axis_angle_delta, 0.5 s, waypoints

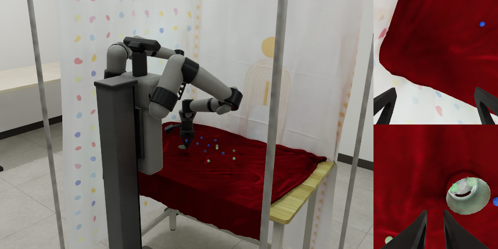R 317 30 56, 0 1 -100, 71 71 1, 19. L 532 258 228, 1 1 -100, -82 -57 -1, 89. Camera -1074 -1114 825, 73 60 -34, 64 -77 0

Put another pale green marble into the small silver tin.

right position: 0.8 -12.9 -0.6; rotation: -0.68 0.03 -0.74 1.0; gripper: 2.6
left rotation: 0.73 0.59 0.34 0.1
